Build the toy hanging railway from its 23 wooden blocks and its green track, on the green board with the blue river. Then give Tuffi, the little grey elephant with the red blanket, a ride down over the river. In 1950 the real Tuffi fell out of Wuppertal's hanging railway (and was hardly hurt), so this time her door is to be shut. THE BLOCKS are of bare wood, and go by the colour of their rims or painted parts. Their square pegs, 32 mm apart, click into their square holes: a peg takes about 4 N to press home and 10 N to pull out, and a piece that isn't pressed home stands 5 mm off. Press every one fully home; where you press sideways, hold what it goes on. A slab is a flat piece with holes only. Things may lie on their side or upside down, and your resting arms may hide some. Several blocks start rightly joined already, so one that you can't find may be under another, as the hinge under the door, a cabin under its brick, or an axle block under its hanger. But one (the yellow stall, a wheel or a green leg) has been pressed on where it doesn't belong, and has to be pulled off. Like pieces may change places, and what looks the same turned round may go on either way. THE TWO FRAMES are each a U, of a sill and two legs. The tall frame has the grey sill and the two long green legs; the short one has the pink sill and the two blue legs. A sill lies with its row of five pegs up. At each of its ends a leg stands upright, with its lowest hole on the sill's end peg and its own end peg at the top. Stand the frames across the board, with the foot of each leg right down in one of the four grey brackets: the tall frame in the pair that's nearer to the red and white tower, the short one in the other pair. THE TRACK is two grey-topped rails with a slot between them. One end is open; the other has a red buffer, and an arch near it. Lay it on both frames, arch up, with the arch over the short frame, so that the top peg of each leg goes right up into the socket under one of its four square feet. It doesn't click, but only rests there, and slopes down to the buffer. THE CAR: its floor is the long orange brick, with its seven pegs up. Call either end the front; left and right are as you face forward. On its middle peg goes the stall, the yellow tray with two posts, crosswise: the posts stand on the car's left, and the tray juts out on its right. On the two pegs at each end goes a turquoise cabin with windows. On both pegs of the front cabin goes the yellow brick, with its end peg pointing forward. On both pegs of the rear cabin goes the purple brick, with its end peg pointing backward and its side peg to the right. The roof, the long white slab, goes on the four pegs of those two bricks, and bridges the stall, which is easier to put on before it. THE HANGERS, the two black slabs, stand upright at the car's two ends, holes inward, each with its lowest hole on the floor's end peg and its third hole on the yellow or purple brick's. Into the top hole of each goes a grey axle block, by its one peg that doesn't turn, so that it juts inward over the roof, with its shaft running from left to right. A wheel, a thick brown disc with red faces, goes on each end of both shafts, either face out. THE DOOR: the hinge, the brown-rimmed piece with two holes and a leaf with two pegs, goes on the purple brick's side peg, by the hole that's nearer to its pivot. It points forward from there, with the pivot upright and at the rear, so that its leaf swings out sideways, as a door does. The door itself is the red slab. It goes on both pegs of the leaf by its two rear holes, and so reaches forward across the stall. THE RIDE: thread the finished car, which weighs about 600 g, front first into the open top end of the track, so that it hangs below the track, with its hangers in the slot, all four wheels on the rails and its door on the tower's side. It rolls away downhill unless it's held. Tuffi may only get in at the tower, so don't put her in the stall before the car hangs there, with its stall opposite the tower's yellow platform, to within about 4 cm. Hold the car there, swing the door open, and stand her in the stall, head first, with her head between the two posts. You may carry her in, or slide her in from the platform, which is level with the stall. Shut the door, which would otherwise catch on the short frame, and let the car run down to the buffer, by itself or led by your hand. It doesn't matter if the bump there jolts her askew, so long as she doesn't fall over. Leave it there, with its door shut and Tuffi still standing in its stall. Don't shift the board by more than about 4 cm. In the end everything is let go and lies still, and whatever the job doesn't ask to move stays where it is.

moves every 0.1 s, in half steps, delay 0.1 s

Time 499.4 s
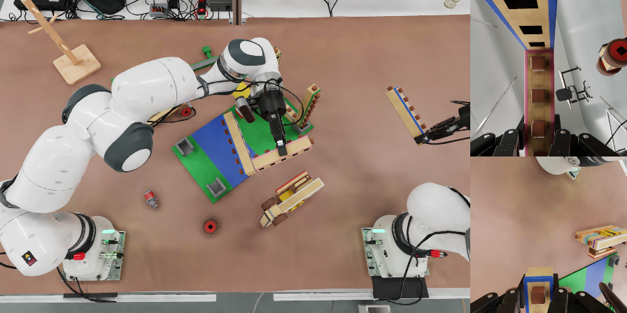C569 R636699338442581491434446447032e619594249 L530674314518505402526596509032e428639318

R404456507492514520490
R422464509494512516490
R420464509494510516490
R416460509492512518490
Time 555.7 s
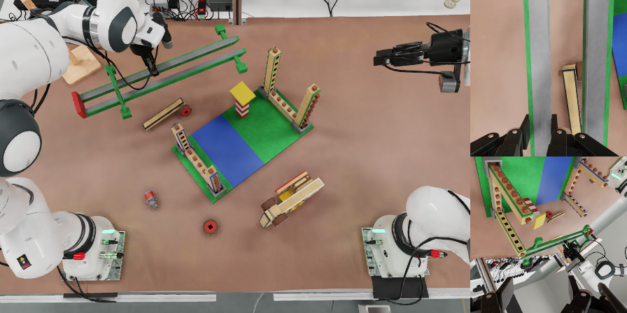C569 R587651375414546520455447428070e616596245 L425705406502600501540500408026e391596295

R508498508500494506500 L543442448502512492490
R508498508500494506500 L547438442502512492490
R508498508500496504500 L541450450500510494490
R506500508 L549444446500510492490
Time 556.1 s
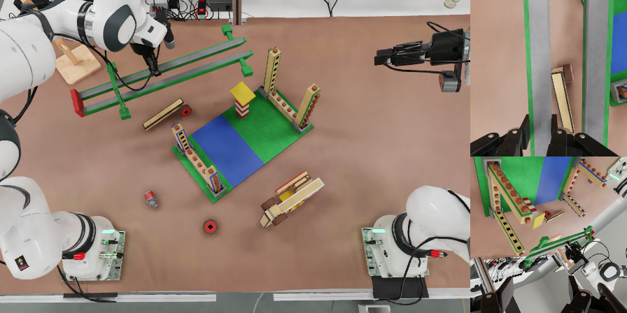C569 R588651375413545519456447427070e616596246 L429699401503600502536501407026e387594291

R502500504 L557440445502508492490
L548452454502506492490
R498498496 L559452449502502492490
R498498496 L567452445502498490490
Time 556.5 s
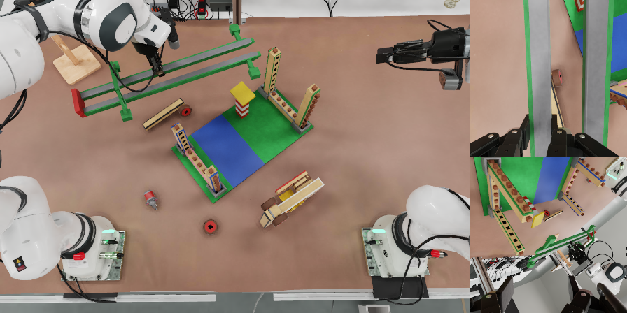C569 R589651376412544518458446427070e617594249 L435692396504600502534501406026e383592288

R498498494 L554462455502498492490
R498500494 L562470459502490490490
R498500494 L564478463502482490490
R498500494 L568488465502472490490
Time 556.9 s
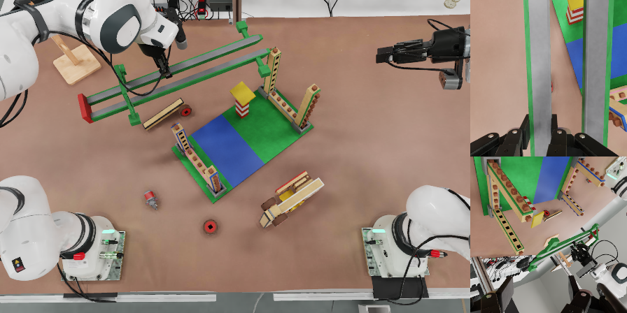C569 R589651376412544518458446427070e617594249 L443688391507600503538501407026e380591285

R498500494 L574496469502470490490
R498500494 L586498463504470490490
R498500494 L592500457506472490490
R498500494 L574498467506482492490
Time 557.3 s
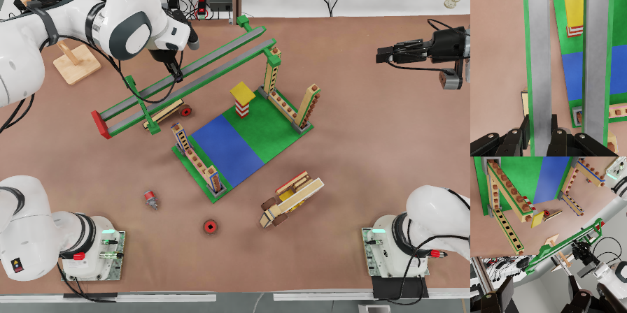C569 R589650376412544518458446427070e617594249 L452688386508600505552500415026e381591284

R498502496 L576496459504488492490
R500504496 L576494455504490492490
R500506496 L562492467504492492490
R500506496 L568490459504494492490
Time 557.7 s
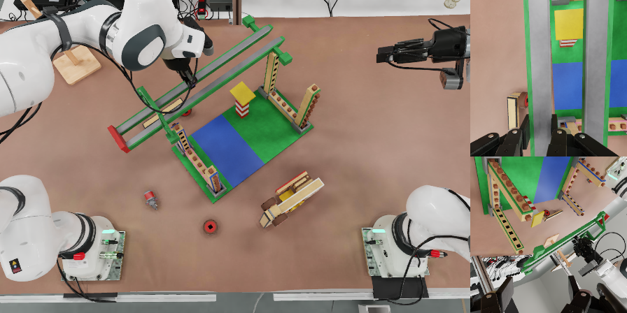C569 R589650376412544518458447426070e617595248 L461688380509599506559500419026e383591283

R500504498 L575490451504498492490
L560490459504498494490
L567488451504500494490
L573488447504502494490
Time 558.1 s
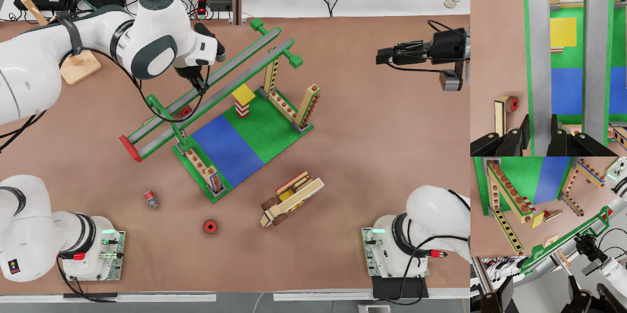C569 R589651375412544518458447427070e617595248 L469688374510599507561500421026e384591282

L560488457504502492490
L564488453504502492490
L564490455504502492490
L556492459502502494490
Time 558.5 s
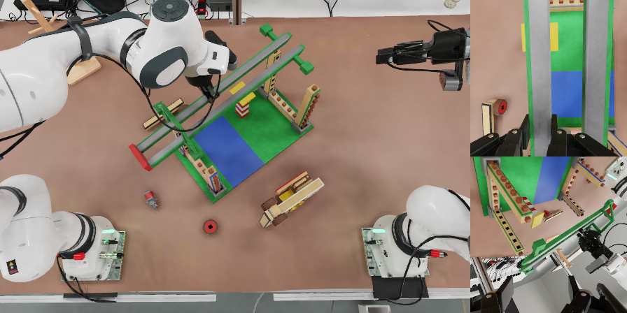C569 R589650375412544518458446427070e616595248 L477688368511599508561500421026e385591281

L552504465502502494490
L544514472502502494490
L538520480502500494490
L530526488
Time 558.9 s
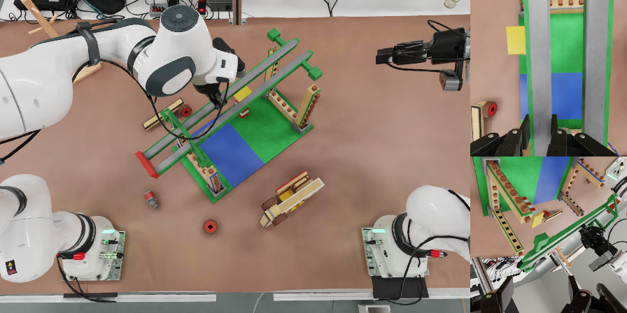C569 R588650375412544518458446427070e617595248 L482688362512599508561499421026e386591281

L526528494
L522526496
L522522498
L522520496
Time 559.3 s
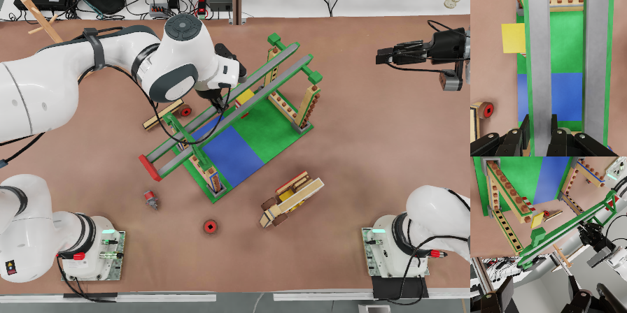C569 R588650375412544518458446427070e617595248 L483692361511599508561500421026e387592281

L522518498
L524518496
L524514496
L524508496
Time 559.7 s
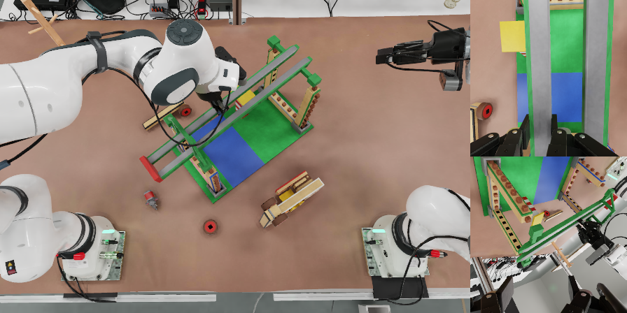C569 R589651375412544519458446427070e617595248 L483695362511599509561500421026e388592281

L524504496
L524502496500502494490
L524500496500502494490
L524500496500502494490
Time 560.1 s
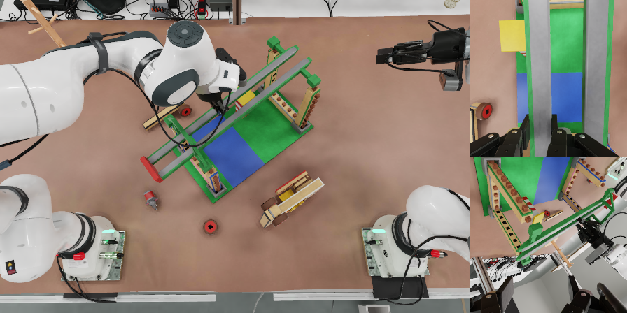C569 R589651375412544519457446427070e617595248 L483695362511599509561500421026e388592281

L522502496
L516502496
L510502496
L504500498
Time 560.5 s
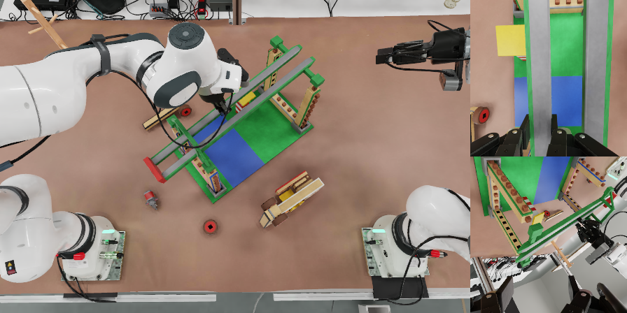C569 R589651375412544519457446427070e617595248 L485696361513599509561499421026e389592281

hold
hold
hold
L500496502
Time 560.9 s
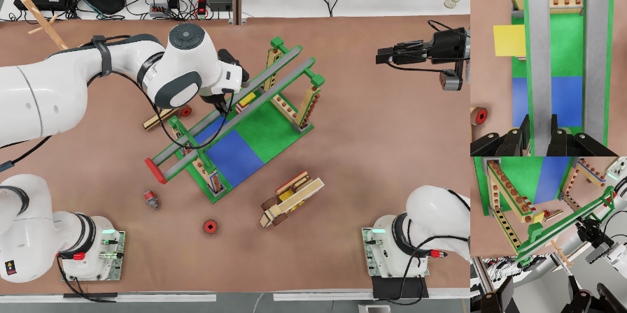C569 R589650376412544519457447427070e617595248 L486696361513599509561499421026e389592281

L500496502
L500496502
L498498502
hold
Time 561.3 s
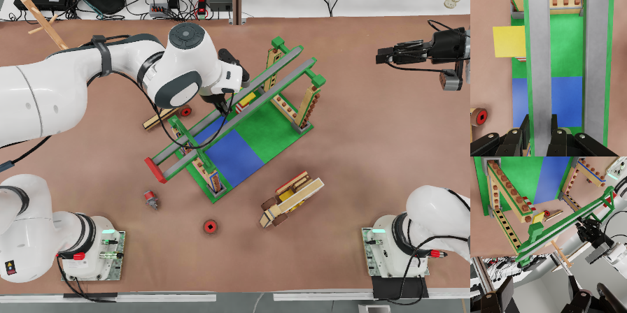C569 R589650376412544519457447427070e617595248 L486696361514599509561499420026e389592281

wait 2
L496504502502498502490
L496510500
L496514500
L496518500
L496520500504496504490
L496520500504496502490
L496518500504496502490
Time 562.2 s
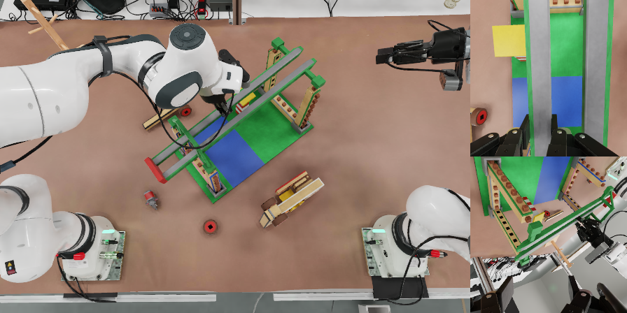C569 R589650376412544519457447427070e617595248 L486697361513599509561499420026e389592281

L496516500504496502490
L496512500504496502490
L496510500504496502490
L496508500504496502490
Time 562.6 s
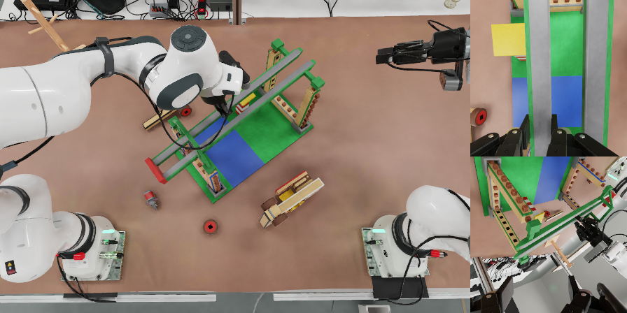C569 R589650375412544519457447427070e617595248 L486698361513599509561499421026e390592282

L496508500504496502490
L496508500
L496506500
hold
hold
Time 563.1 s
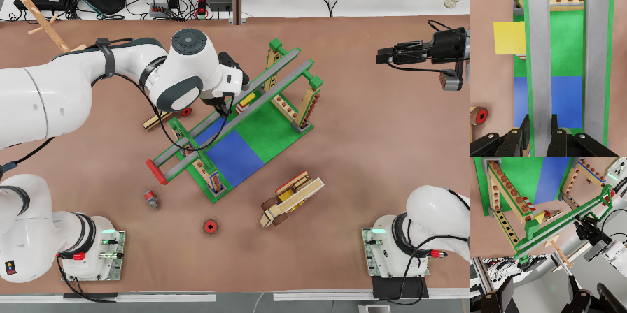C569 R589650375412544519457447427070e617595248 L485699361512599510562500422026e390592282

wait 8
L500498498
L502498498
hold
L502500498
hold
L502502498
L502504498
L502506498
L502506500
L502508500
L500510500
L500512500
L500514500
L500516500
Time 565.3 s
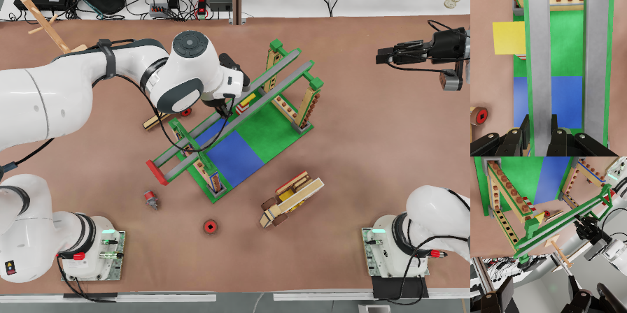C569 R589650376412544519457447427070e617595248 L486699361512599511562501421026e390592281

L502516500
L502518500
L502518500
L502518500
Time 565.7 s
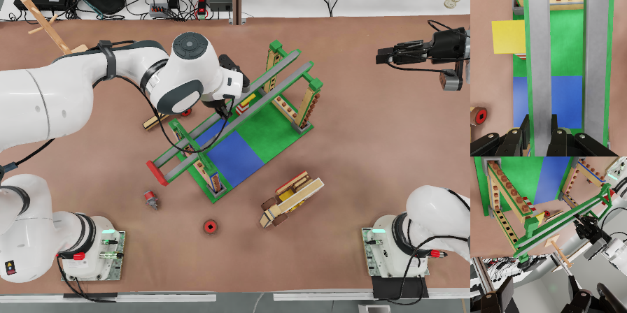C569 R589650376412544519457447427070e617595248 L485700361512599511562501421026e390592282

L502518500
L502518500
L502516500
L502514500
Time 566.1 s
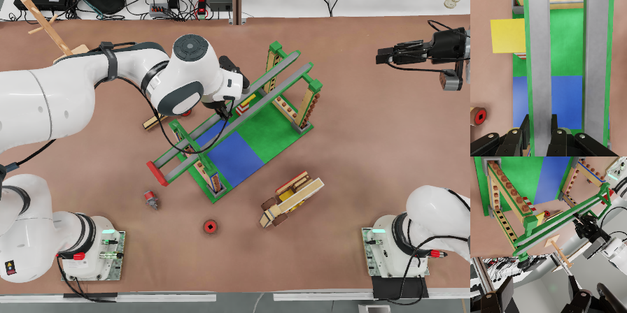C569 R589650376412544519457447427070e617595248 L485701361512599511562501421026e391593282

L502512500
L504510502
L502510500
L502506500
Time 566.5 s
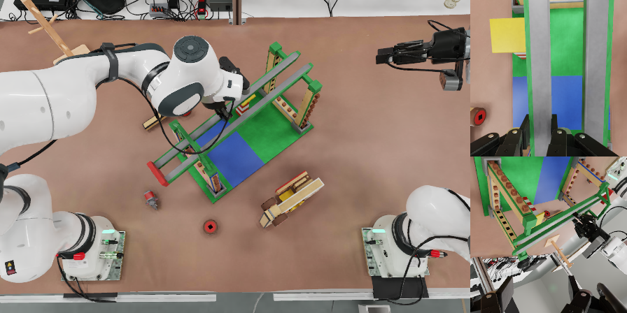C569 R589650376412544519457447427070e617595248 L485702361512599511562502421026e391593282

L502504500
hold
hold
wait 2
L502502498
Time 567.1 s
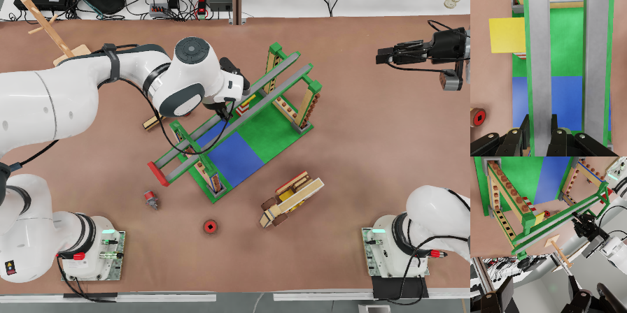C569 R589650376412544519457447427070e617595248 L486703361512599511562502421026e392593282

L500502500498500498514
hold
hold
L498500500500502500494
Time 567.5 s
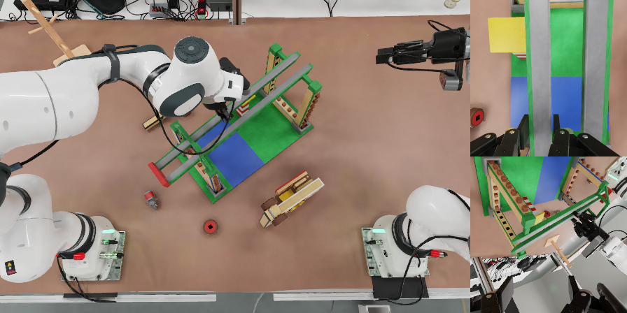C569 R589650376412544519457447427070e617595248 L486703361512599511563500422035e392593282

L496502500500504500485
L496502500500504502486
L496504500
L496504498
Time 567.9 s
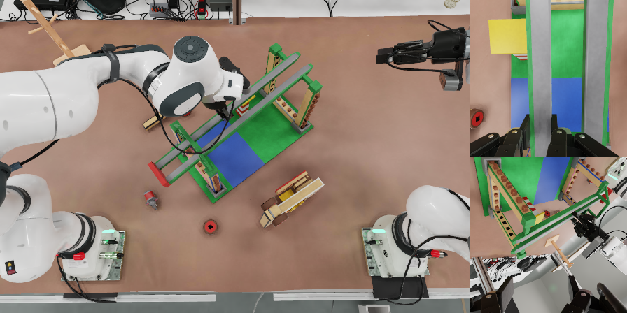C569 R589650376412544519457447427070e617595248 L486703361513599511562500422026e392593282

L496504498
L496504498
L496504498
L496504498
L496504498
L496504498500500500504
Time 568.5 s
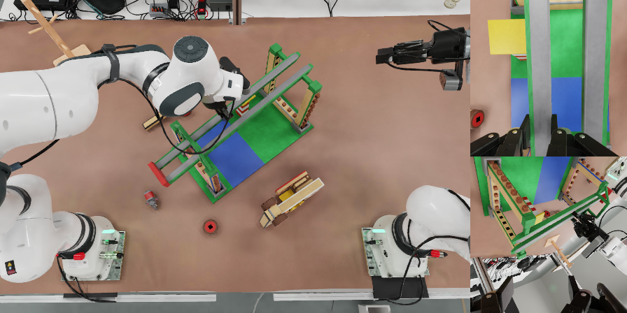C569 R589650376412544519457446427070e617595248 L486703361513599511562500421026e392593282

L496504498
L496504498
hold
L502496502
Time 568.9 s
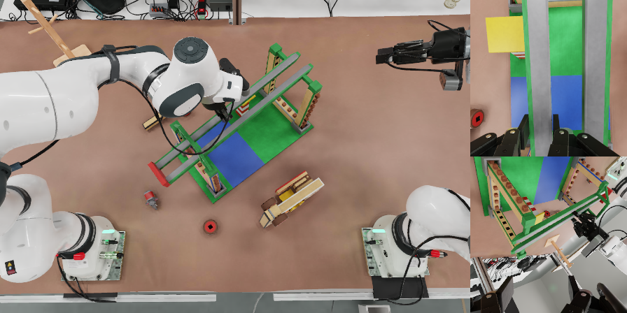C569 R589650376412544519457446427070e617595248 L485704360512599510561501421030e392593282

L504494502
L504494502
L504494502
L504494502
L502494502
L502496502500498500507
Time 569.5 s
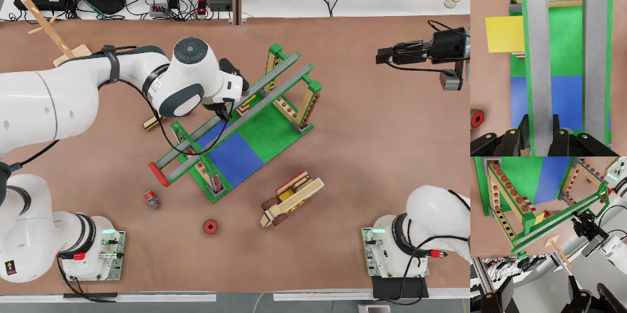C569 R589650376412544519457446427070e617595248 L486704361512599510561501421030e392593282

L502496500500498500507
L500496500500498500507
hold
hold
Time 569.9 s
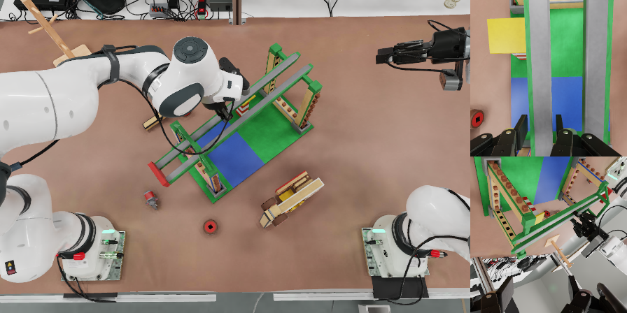C569 R589650376412544519457446427070e617595248 L486703361513599511562500421036e392593282

hold
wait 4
L498500498500500502510
L498500498500500502510
L498500498500500502510
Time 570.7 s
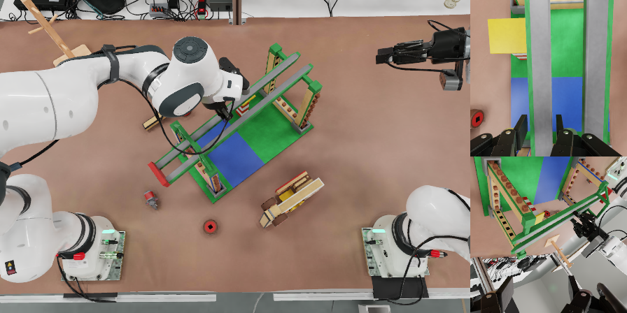C569 R589650376412544519457446427070e617595248 L486703361513599510562500421041e392593282

hold
hold
hold
hold
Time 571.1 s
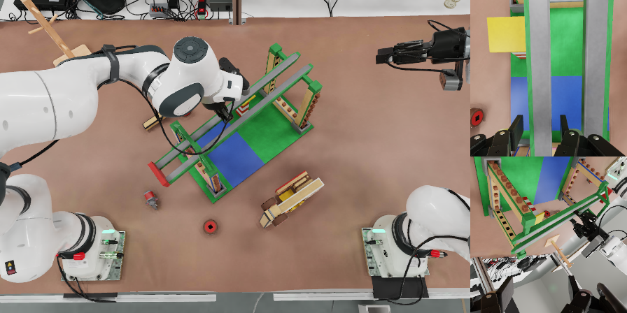C569 R589650376412544519457446427070e617595248 L486703360512599510562500422046e392593282

hold
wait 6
R496500502504496498500 L500498500
R492500504508494496500 L500494500
R484500506516488490500 L500488498
